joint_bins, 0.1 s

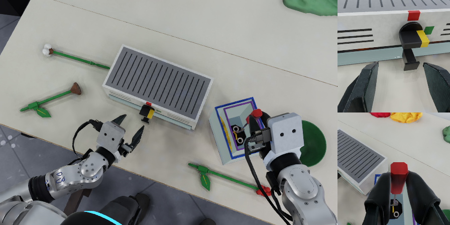R joints -58 -78 17 -15 88 51 8, 346 -114 235, 67 61 -43, 67 -74 0, 17. L joints 6 49 -21 -40 -44 18 37, 259 133 55, 93 -11 -36, -11 -99 2, 51. Camera 135 -28 827, 24 11 -96, 44 -90 0

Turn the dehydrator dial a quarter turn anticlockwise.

128 128 128 128 128 128 128 0 126 121 122 130 138 126 134 162
